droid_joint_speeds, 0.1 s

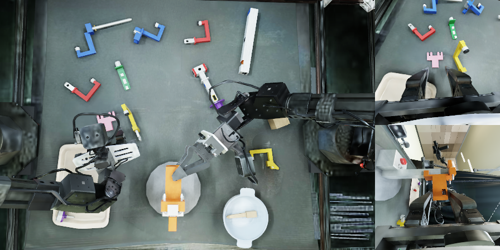R joints -15 16 38 117 73 120, -74 -6 174, -70 71 1, 0 -1 100, 36. L joints -20 18 30 37 72 -146, 19 175 24, 67 15 -73, 24 -97 1, 44. Camera -3 -2 699, 7 -5 -100, 0 -100 5

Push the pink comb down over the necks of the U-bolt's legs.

[0.00, -0.01, -0.01, -0.01, -0.01, 0.02, 1.00, 0.02, 0.06, 0.00, 0.03, -0.02, -0.04, 0.35]
